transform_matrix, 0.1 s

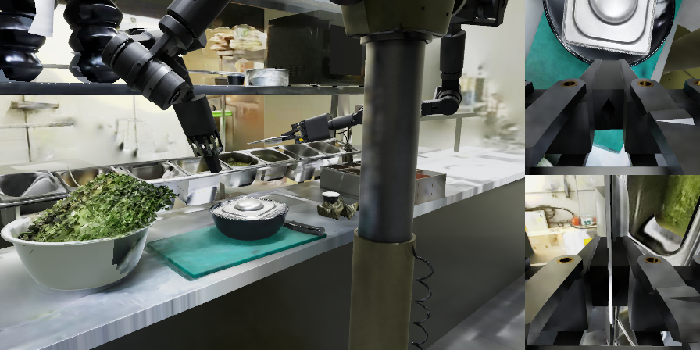R 650 -257 267, 92 28 -27, -28 -2 -96, 2. L 354 291 245, 2 -39 -92, -92 -37 14, 0. Camera -590 922 444, 75 -63 -19, -65 -76 0
right matrix: 0.273 -0.275 0.922 0.650 -0.960 -0.018 0.279 -0.257 -0.060 -0.961 -0.269 0.267; gripper: 0.002
left matrix: 0.390 -0.921 0.019 0.354 -0.844 -0.365 -0.393 0.291 0.369 0.137 -0.919 0.245; gripper: 0.000

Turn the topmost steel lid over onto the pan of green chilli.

right matrix: 0.258 -0.276 0.926 0.651 -0.964 -0.005 0.267 -0.265 -0.069 -0.961 -0.267 0.266; gripper: 0.000
left matrix: 0.389 -0.921 0.018 0.354 -0.844 -0.364 -0.393 0.292 0.369 0.138 -0.919 0.245
